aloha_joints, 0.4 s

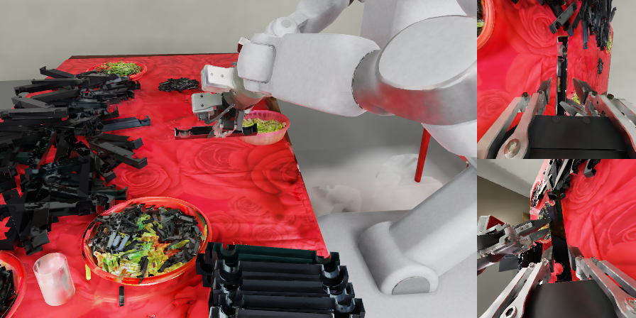R joints -79 39 5 114 92 -20 8, 352 -82 139, 49 66 -57, 4 -67 -74, 28. L joints 21 -48 49 -109 -119 5 -34, 402 -58 152, 35 -62 -70, 4 -73 68, 41. Camera 385 783 551, -5 -87 -50, -100 6 0
[0.374, -0.843, 0.852, -1.903, -2.080, 0.087, -0.598, 0.47, -1.373, 0.685, 0.091, 1.990, 1.614, -0.347, 0.145, 0.32]

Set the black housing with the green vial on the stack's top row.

[0.376, -0.850, 0.857, -1.891, -2.077, 0.085, -0.592, 0.46, -1.373, 0.685, 0.091, 1.990, 1.614, -0.347, 0.145, 0.00]
